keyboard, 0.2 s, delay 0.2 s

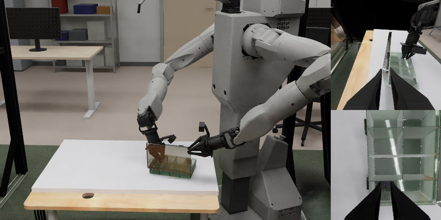R -18 851 1643, 36 93 -11, -29 -1 -96, 21. L 106 726 1486, -91 39 17, 14 -10 99, 20. Camera 881, 0 34 94, 100 0 0

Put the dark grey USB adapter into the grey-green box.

R> a2 r30 s1 x1 L> x1
